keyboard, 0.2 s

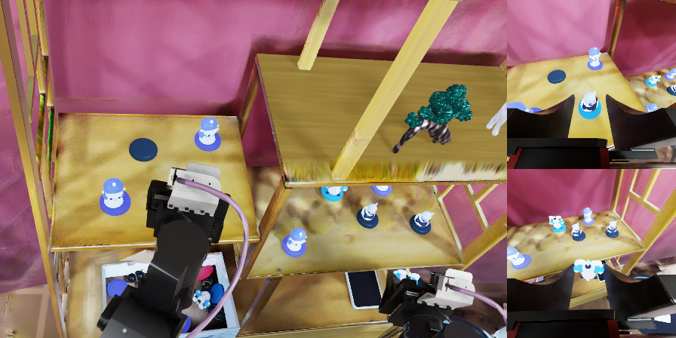R 441 779 388, 11 9 99, 99 0 -11, 48. L 50 664 439, 9 6 99, 100 -1 -9, 55. Camera 1158, 17 79 59, 98 -22 0

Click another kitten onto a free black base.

R> x29
